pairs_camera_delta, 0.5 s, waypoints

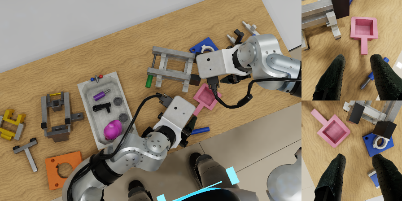R 163 -69 849, -21 13 97, -18 -98 9, 36. L 79 36 875, 42 -39 82, 82 55 -16, 33. Camera 951, 0 -26 -97

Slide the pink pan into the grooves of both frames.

R: position x=-11 y=-26 z=-4 rotation rx=-7.0 ry=-9.3 rz=+16.2 grip=+1 | L: position x=+23 y=+1 z=+24 rotation rx=-0.5 ry=-1.0 rz=+1.8 grip=+1
